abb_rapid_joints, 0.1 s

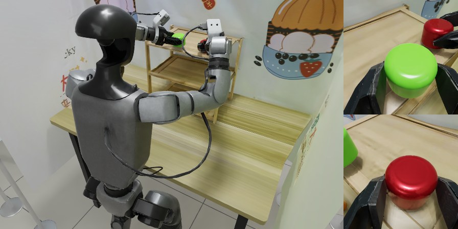R joints -76 -39 2 12 35 72 25, 444 -97 318, 75 54 -38, 58 -81 -1, 52. L joints -82 23 -2 4 -17 80 -32, 421 12 332, 67 -68 -30, -71 -71 1, 52. Camera -425 -390 709, 70 36 -62, 45 -89 0
T_ROB_R: MoveAbsJ [-76.3,-39.4,1.7,12.1,35.3,72.0,25.2], vmax, fine, tool0;
T_ROB_R: g_MoveTo 51.8;
T_ROB_L: MoveAbsJ [-82.5,22.8,-1.8,4.4,-16.8,80.1,-31.6], vmax, fine, tool0;
T_ROB_L: g_MoveTo 52.5;

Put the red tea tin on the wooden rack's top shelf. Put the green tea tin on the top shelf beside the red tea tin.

T_ROB_R: MoveAbsJ [-76.8,-39.2,1.7,13.6,34.6,70.2,25.1], vmax, fine, tool0;
T_ROB_R: g_MoveTo 40.6;
T_ROB_L: MoveAbsJ [-86.1,22.7,-2.2,9.9,-15.4,79.5,-30.6], vmax, fine, tool0;
T_ROB_L: g_MoveTo 41.4;
